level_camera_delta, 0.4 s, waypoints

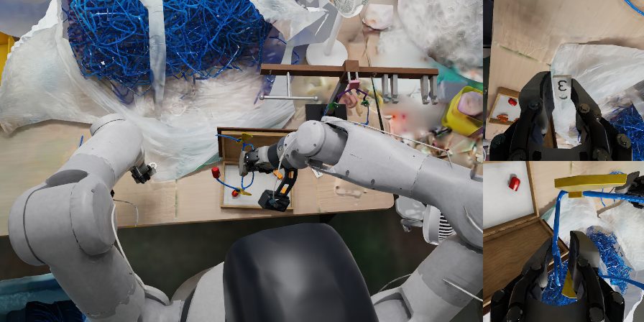R 12 934 320, -64 77 4, -77 -64 -1, 17. L -259 1009 334, -2 100 7, -56 -7 83, 20. Camera 1144, 0 94 34, 100 0 0

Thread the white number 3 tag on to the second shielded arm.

R500500500500500500483 L531460500508500502480
